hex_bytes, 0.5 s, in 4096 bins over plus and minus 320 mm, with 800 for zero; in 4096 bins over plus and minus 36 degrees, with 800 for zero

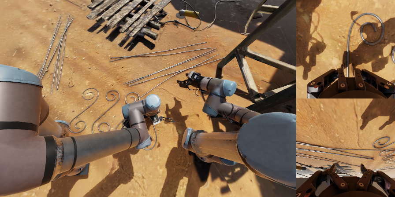R 262 628 421, -49 62 61, -78 1 -63, 87. L 40 777 173, 0 100 -1, -93 0 -38, 31. Camera 788, 3 92 38, 100 -3 0

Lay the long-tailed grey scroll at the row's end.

80080080080080080000080780265D800800800A75
